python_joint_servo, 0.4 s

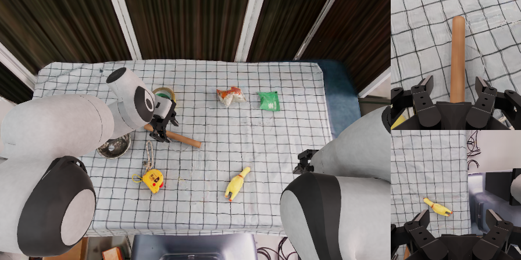R joints -1 -39 -1 -153 -1 111 45, 326 -263 310, -4 -1 -100, -100 3 4, 85. L joints -5 37 -5 -108 -33 136 81, 590 84 36, -12 -41 -91, -95 32 -2, 64. Camera 219 -22 870, 42 2 -91, 4 -100 0
right.servo_j([-0.013, -0.689, -0.015, -2.672, -0.020, 1.945, 0.791])
right.gripper.move(0.085)
left.servo_j([-0.080, 0.642, -0.086, -1.889, -0.569, 2.381, 1.412])
left.gripper.move(0.064)

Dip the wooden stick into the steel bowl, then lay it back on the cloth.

left.servo_j([-0.077, 0.468, -0.036, -1.909, -0.517, 2.211, 1.348])
left.gripper.move(0.085)
